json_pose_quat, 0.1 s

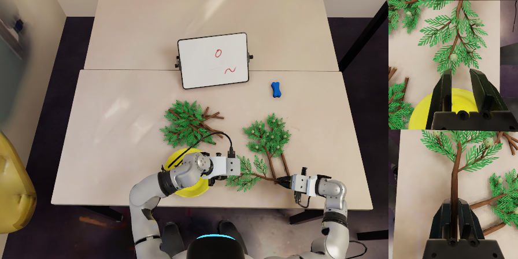R 283 -229 71, 26 79 -56, 96 -14 25, 8. L 293 -38 127, 12 -52 -85, -99 -2 -13, 23. Camera 59 41 1008, 40 3 -92, 3 -100 -1
{"right": {"position": [0.283, -0.229, 0.071], "rotation": [0.215, -0.626, -0.621, -0.419], "gripper": 0.008}, "left": {"position": [0.293, -0.038, 0.127], "rotation": [0.145, 0.672, -0.686, 0.237], "gripper": 0.023}}

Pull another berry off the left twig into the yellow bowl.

{"right": {"gripper": 0.000}, "left": {"position": [0.301, -0.052, 0.118], "rotation": [0.133, 0.677, -0.682, 0.241], "gripper": 0.024}}
